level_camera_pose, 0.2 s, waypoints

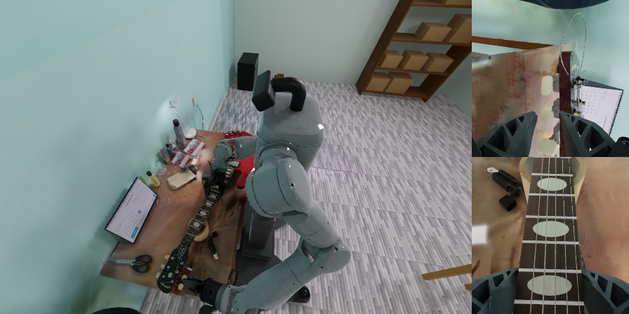R -117 829 445, -25 79 -56, -92 -2 38, 50. L -188 839 99, -87 38 33, -40 -92 1, 21. Camera 902, 0 75 66, 100 0 0
R471707361475579444408498538050 L453710275413538533460408501021

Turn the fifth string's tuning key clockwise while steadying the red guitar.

R471707361475579444408498538009 L452711275414538533460408501022
